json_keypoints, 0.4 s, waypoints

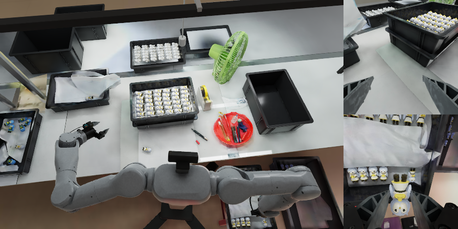R -80 -520 -68, -13 -21 -97, 17 -97 19, 28. L 355 495 177, 70 -42 -57, -51 -86 1, 78. Camera -139 28 1305, 47 3 -88, 5 -100 0
{"right": {"points": [-63.9, -494.7, 47.9, -83.8, -496.6, -72.8, -75.5, -543.2, -63.8]}, "left": {"points": [270.6, 545.6, 245.4, 329.9, 452.8, 176.9, 379.9, 537.6, 176.1]}}

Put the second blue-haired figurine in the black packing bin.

{"right": {"points": [-104.3, -522.6, 4.5, -122.7, -538.3, -113.5, -119.5, -557.7, -109.7]}}
